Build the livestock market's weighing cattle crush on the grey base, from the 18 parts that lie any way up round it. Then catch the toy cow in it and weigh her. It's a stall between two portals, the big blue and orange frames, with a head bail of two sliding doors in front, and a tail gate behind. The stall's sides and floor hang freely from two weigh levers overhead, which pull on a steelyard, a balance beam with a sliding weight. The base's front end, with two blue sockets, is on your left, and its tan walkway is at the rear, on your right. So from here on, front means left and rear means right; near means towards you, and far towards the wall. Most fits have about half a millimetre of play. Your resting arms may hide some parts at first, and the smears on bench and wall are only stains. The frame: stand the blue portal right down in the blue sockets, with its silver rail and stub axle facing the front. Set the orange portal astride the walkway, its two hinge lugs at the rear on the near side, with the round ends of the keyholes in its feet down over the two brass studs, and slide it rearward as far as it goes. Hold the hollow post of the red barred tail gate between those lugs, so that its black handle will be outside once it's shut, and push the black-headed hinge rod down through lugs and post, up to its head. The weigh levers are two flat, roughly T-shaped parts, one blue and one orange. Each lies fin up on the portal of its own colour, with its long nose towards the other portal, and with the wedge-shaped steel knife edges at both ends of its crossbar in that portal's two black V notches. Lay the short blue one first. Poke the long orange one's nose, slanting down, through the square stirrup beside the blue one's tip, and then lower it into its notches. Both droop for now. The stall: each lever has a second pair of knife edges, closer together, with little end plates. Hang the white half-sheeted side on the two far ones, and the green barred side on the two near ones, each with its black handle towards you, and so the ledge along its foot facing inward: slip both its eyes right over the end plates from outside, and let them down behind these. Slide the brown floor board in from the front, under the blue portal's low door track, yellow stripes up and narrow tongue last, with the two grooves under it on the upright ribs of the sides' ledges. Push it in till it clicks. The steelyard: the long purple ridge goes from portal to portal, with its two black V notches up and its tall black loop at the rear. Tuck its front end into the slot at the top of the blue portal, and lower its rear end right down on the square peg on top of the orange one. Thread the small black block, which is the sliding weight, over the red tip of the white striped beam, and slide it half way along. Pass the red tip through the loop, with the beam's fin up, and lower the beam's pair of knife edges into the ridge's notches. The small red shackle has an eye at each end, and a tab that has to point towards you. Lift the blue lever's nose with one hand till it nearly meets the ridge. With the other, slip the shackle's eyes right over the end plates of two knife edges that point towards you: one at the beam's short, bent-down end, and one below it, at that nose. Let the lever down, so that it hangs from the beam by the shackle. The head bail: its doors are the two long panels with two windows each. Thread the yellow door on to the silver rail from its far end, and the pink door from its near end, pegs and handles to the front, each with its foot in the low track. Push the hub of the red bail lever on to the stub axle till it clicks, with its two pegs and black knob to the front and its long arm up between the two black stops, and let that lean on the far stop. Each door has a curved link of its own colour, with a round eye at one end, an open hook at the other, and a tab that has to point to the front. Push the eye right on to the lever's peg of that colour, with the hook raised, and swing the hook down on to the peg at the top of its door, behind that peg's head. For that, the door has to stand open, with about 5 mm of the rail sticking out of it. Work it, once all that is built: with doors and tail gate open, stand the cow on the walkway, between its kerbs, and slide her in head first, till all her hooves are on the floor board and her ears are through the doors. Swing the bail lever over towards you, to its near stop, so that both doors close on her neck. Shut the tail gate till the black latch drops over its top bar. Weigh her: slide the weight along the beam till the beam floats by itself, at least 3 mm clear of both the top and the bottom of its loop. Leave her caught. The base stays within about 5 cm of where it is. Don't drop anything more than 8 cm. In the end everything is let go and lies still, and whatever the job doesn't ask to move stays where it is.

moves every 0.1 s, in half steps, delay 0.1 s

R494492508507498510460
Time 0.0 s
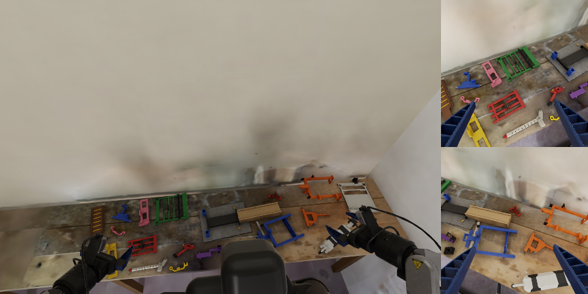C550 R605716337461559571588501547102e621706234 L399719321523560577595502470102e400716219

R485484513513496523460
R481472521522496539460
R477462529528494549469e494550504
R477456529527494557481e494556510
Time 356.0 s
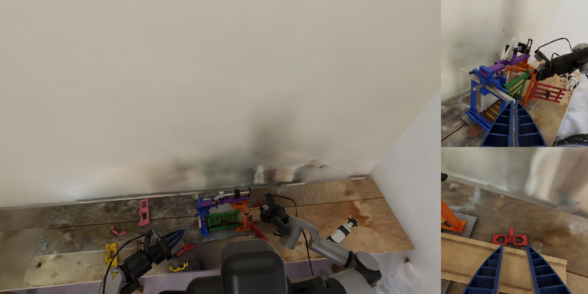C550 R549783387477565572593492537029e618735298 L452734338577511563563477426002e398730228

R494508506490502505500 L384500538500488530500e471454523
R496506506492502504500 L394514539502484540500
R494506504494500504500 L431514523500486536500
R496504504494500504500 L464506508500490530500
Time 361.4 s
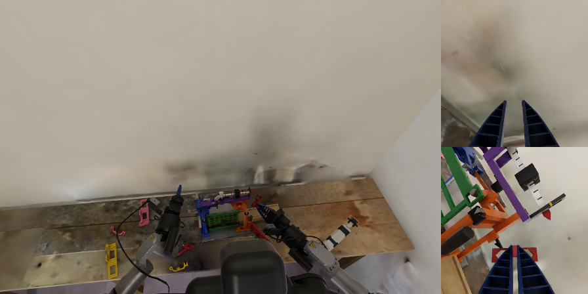C550 R535750371432502573540417540004e621739264 L447733390515514598535407508020e396743273

R502460466528486493496 L543442486474520507500
R500458462528484493496 L541448474473522511500
R492456458530486494496 L552466455469524514500
R480456453530486492496e467528470 L557480441467524518500
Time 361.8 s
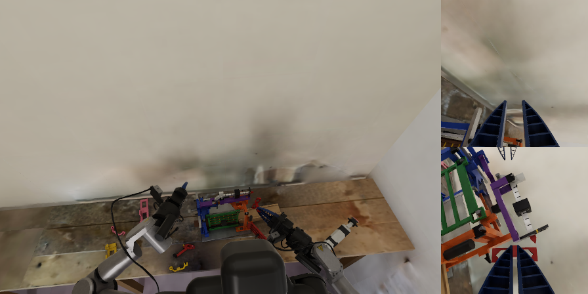C550 R534742363423491564531409526004e616744255 L457725385528537589542412523020e388718284

R456466458524488491497 L564502427467528524500
R442474467520494493496 L564516423467530528500
R425486474514496495496 L558528431464530532500
R421494482510496497496 L553530445466530536500
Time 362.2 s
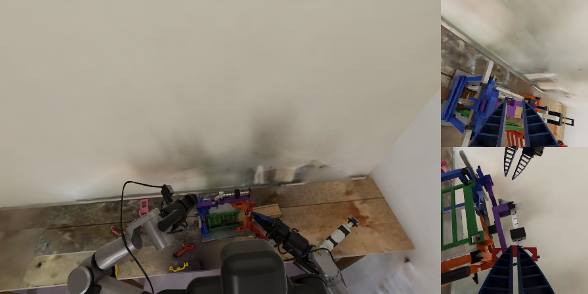C550 R525737356419487557524404512004e612749254 L468728370534565568563431535020e392704293

R421498484510496495496 L546526464470530541500
R424500488510498495496 L541522480472530543500
R432498491510496495496 L532516492476524539500
R438500493510496493496 L526514495480520535500e569452554
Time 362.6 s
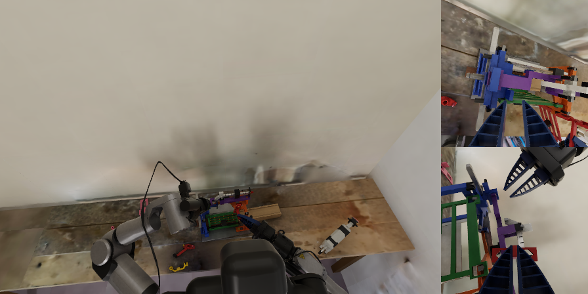C550 R510738354418486556520402505004e613750263 L476735362522587544587462532020e405700312

R448502497510498491496 L520512499484516531500e560448537
R454504498510498491496 L512510501486512531500
R464506502509498488496 L512512499489512529500
R470510508505500486496e516458589 L512512499489512527500
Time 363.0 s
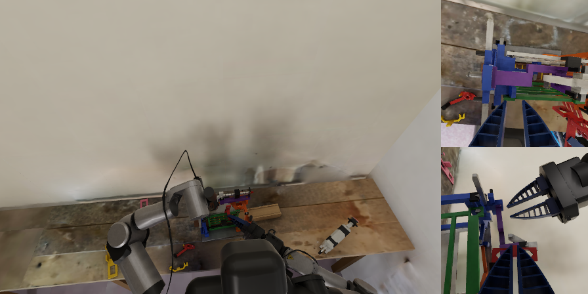C550 R501738354417488555513401498004e616747278 L479738362505595532596487525020e418692321

R473512511503502484496e510456589 L508512502489510527500e557458515
R475514511503502484496 L508512502491508530500e558452511
R477512511501502484496 L504510502493508530500
R483514513497502486496 L504510500493508528500
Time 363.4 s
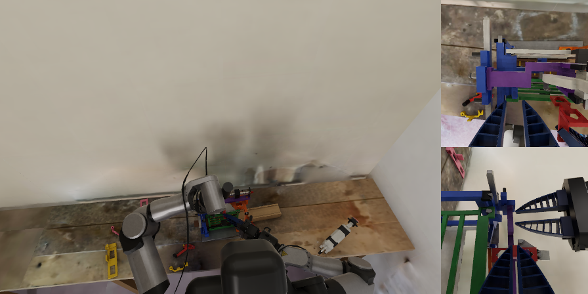C550 R496742358418497557502400497004e617740294 L480741362487596525598509518020e430686325

R490504505498500492496 L504506502497504514500
R496496500 L504500502e508482496
R498496498 Le500482494
hold
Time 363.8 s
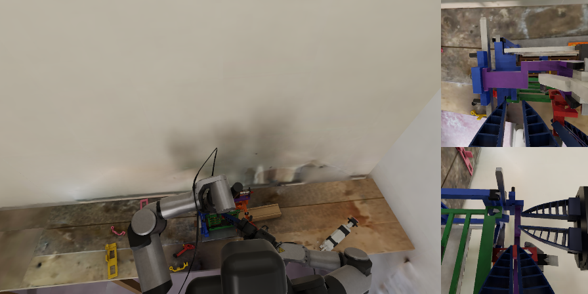C550 R494744359419502558497400498004e616737300 L480742362479595523597518515020e436684326

hold
hold
L498514502
L496530504
L492536506
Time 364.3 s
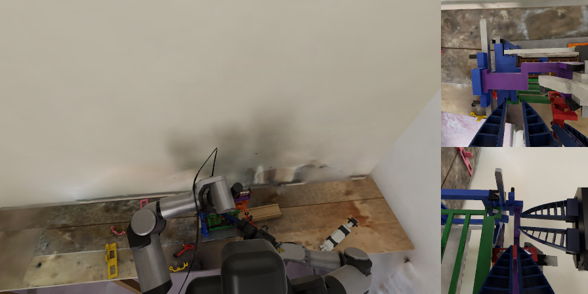C550 R494744359418502558497400498004e616737300 L480743363479595523597518515020e435683326

L492532506e494484492
L492524504e497472490
L490514505
L496508502
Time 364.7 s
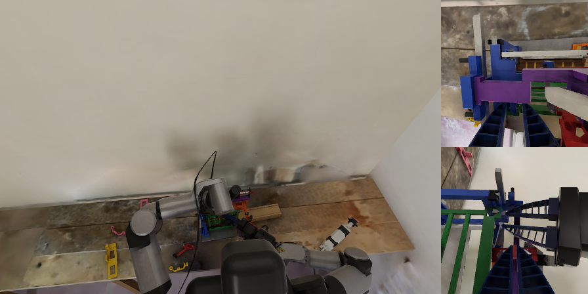C550 R494744359418502558497400498004e616737300 L479749364479595523597518515020e434682325

hold
hold
hold
L500502500500500500480
L500502500500500500480
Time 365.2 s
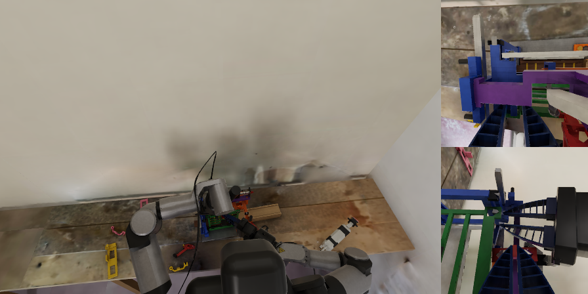C550 R494744359418502558497400498004e616737300 L479750364479595523597518515014e434682325

L500500500500500500493
L500500500500500500493
L500500500500500500493
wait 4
L498500500500500492493
L498498500503500484493
L498496500503500482493
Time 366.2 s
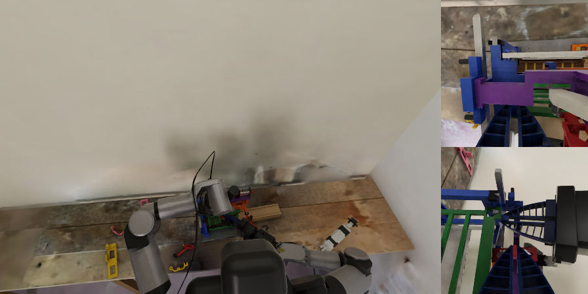C550 R494744359418502558497400498004e616737300 L479749364483596524598514515008e432682324

L498496500503500482493e459490478
L498498500503500480493e459490476
L494496500503500482493
L494498500501500482493
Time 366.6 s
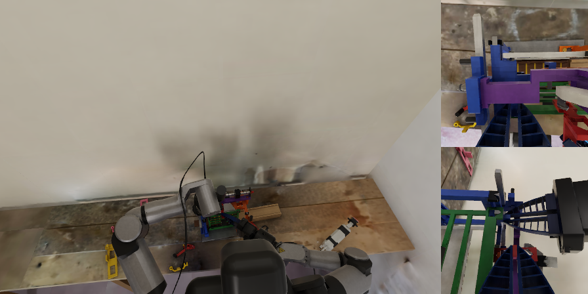C550 R494744359418502558497400498004e616737300 L478749364496596526599500515008e423681320

L496498500501500482493
L496498498503500482493
L496498498503500482493
L496498500501500490493
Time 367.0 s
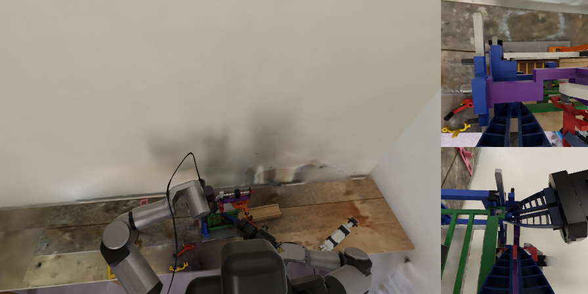C550 R494744359418502558497400498004e616737300 L478748364509596528598487515008e415683316

L498500500
hold
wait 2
R498500502
R494500502
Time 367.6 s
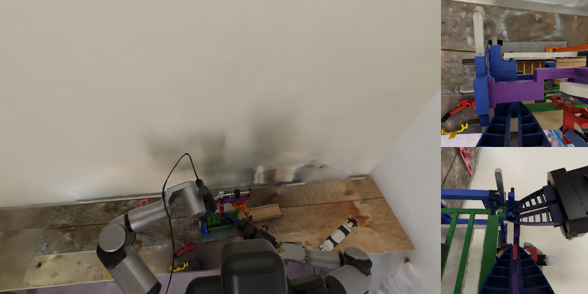C550 R494744359418502558497400498004e616737300 L477748364511595528598484515008e413683314

R492500502
R492502504
R494502504
R494502504
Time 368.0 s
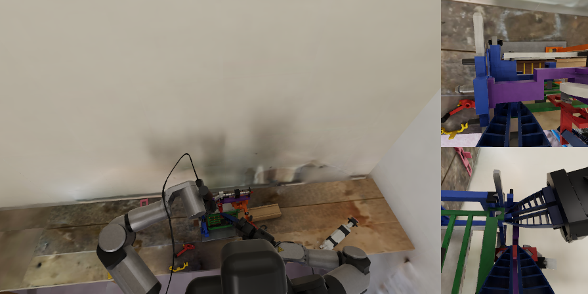C550 R493743359418501558497400498004e615737302 L477748364511595528598484515008e413683314

R492502504
R492502504
R492502504500500502496
R492502504
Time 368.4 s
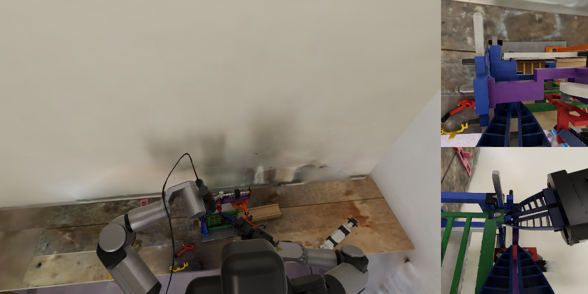C550 R491743360418501558497400498004e614738303 L477748364511595528598484515008e413683314

R494502504
R494502504
R494502506
R492502506
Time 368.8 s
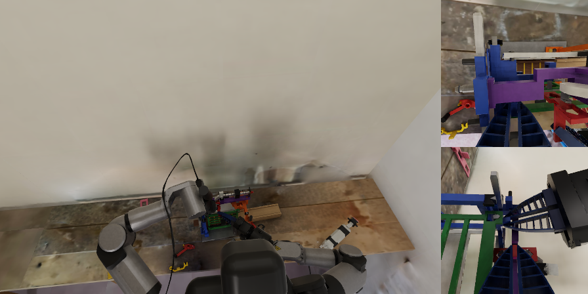C550 R490743360418501558498400498004e613739304 L477748364511595528598484515008e413683314

R494502504
R496502506
R498502508
R498502508
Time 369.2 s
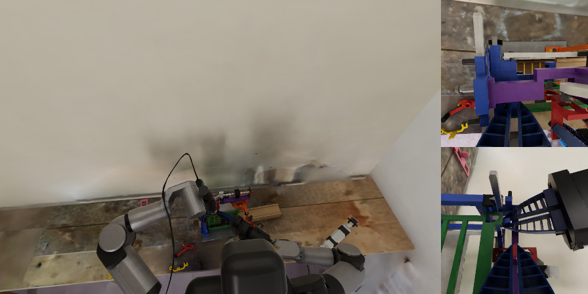C550 R489743361418501558498400498004e612739305 L477748364511595528598484515008e413683314

R496502508
R498502508
R498500508
R498500508
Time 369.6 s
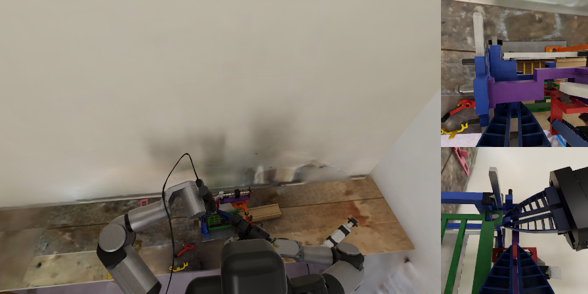C550 R489743363418501558497400498004e611739306 L477748364511595528598484515008e413683314

R498500508
R498502510
R498502510
R500502506
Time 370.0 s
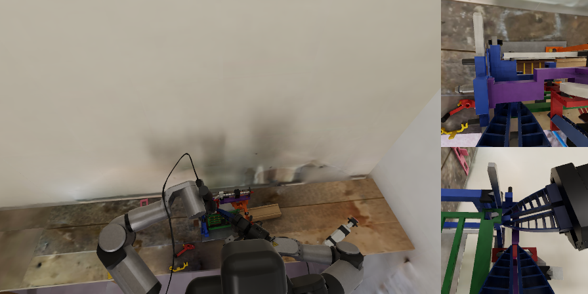C550 R489743364418501558497400498004e611738306 L477748364511595528598484515008e413683314

R500500502
hold
hold
R500504500 L500502500500500506493
R500506500502502498496 L502504500497500512493
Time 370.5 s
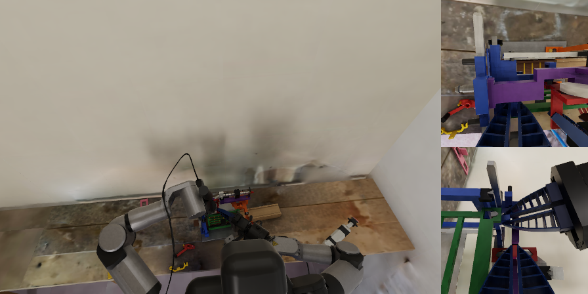C550 R489743365418501558498400498004e611739307 L477748364511595528598485515008e413683315

R500508500 L502504500497500516493
R498510500 L502504500497500516493
R500506500 L502502500498500510493
hold
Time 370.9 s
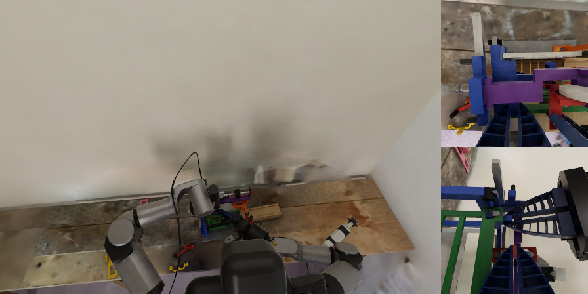C550 R488744365419501558497400497004e610739306 L478748364502597526599494515008e419682318

hold
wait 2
R500502500500500500514 L500502500500500500514
R500502500500500500508 L500502500500500500508
hold
